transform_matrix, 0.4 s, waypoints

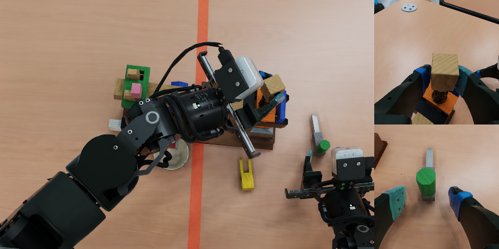R 264 -225 26, 86 12 -50, 13 -99 -1, 43. L 316 -110 199, 42 -85 -32, -89 -45 2, 24. Camera 44 4 914, 29 1 -96, 3 -100 0
right matrix: 0.497 0.129 0.858 0.264 0.055 -0.992 0.117 -0.225 0.866 -0.011 -0.500 0.026; gripper: 0.043
left matrix: 0.159 -0.895 0.417 0.316 -0.277 -0.446 -0.851 -0.110 0.948 0.019 -0.319 0.199; gripper: 0.024

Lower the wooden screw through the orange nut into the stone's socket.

right matrix: 0.491 0.132 0.861 0.264 0.055 -0.991 0.121 -0.226 0.870 -0.012 -0.494 0.026; gripper: 0.045
left matrix: 0.163 -0.897 0.412 0.316 -0.275 -0.442 -0.854 -0.110 0.948 0.026 -0.319 0.189; gripper: 0.020
